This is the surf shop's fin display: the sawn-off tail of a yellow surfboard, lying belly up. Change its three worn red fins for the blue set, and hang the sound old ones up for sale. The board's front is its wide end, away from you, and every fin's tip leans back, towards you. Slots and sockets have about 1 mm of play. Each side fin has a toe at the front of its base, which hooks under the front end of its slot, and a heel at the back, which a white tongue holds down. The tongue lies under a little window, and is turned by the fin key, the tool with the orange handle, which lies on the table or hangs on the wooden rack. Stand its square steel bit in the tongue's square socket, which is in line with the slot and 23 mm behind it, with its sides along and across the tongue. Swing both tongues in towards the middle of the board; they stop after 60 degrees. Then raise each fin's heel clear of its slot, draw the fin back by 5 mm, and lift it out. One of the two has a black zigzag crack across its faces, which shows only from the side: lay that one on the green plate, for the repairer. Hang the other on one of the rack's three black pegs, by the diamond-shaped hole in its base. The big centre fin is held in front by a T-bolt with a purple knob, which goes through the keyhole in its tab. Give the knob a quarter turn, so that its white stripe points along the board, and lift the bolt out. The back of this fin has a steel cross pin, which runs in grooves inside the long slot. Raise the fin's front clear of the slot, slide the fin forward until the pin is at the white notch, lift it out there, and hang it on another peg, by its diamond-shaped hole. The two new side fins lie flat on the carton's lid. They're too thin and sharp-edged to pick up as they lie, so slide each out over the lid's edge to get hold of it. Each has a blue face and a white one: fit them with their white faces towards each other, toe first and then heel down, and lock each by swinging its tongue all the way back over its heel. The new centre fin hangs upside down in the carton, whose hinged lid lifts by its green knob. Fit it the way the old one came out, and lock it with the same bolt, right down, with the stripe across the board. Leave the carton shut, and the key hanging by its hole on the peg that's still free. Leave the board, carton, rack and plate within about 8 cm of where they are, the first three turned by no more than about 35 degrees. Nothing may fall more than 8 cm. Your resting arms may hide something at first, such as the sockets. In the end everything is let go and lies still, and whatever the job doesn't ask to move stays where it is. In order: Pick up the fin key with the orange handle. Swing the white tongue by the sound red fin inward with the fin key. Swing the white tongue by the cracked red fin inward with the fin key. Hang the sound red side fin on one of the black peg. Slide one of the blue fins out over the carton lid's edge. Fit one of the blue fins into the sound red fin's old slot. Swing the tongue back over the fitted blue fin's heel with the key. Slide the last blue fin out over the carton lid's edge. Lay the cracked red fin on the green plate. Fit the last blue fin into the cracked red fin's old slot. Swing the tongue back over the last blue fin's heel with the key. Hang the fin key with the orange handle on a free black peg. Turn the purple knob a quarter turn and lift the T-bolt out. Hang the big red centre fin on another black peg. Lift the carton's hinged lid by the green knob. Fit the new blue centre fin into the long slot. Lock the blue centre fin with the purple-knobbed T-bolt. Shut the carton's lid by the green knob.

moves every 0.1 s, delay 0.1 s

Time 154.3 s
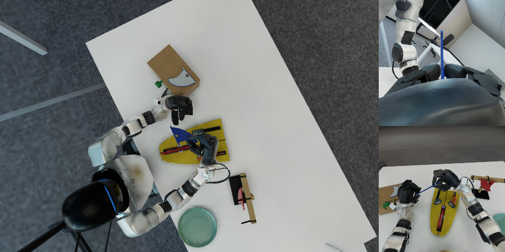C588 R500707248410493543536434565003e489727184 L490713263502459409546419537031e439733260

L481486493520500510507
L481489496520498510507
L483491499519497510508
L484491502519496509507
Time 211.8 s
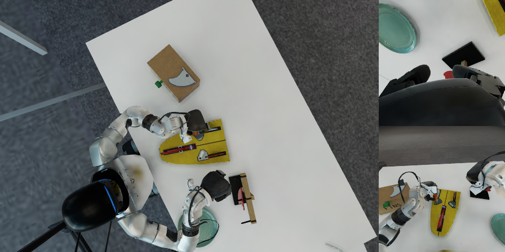C588 R527715201518592464549524584031e499703156 L508739253503588453599502511028e447722269

R495516522505481491500 L499481510500500500514
R494518523504480491500 L497476515500498500511
R494518522505480491500 L497473518501496501507
R493518523505480491500 L494476525503489502500
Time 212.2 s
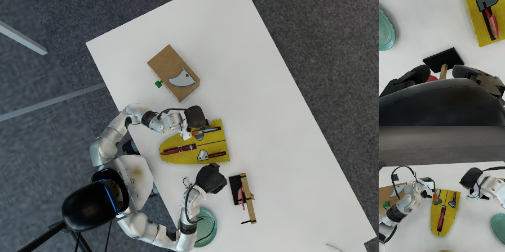C588 R526722208532591475532515594031e497708155 L508732257504589454599502512035e448718271

R493518523505480491500 L492481528505484504500
R493518523504480491500 L490485532507479504496
R493518523504480491500 L490488532508479505500
R494519522504480492500 L490491533508478505489
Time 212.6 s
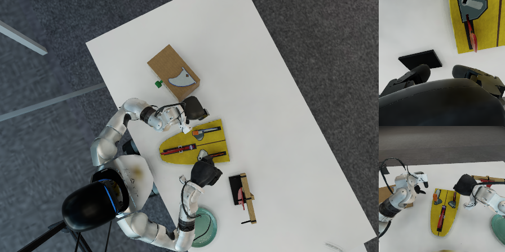C588 R524727215544589487513507599031e495712154 L506726265507591459596504526036e448712274

R494520522504480492500 L490493534508478506490
R494520522504480492500 L490495534508477505487
R493520522504480492500 L490496535508477505491
R494514514503487495500 L490497535509477505488
